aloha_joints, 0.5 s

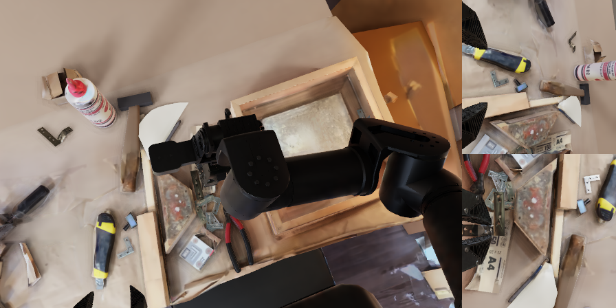R joints -48 -17 73 -113 34 87 82, 368 26 109, 3 25 -97, 100 -7 1, 15. L joints 79 14 18 -161 15 34 -2, 197 264 131, 70 -8 -71, -17 -98 -5, 70. Camera 205 18 983, 20 -7 -98, -32 -95 0
[1.371, 0.240, 0.315, -2.815, 0.266, 0.587, -0.029, 0.74, -0.843, -0.300, 1.278, -1.967, 0.588, 1.518, 1.431, 0.16]

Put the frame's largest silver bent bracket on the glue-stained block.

[1.369, 0.323, -0.029, -2.737, 0.144, 0.568, 0.225, 0.74, -0.626, -0.120, 1.171, -1.875, 0.651, 1.441, 1.276, 0.00]
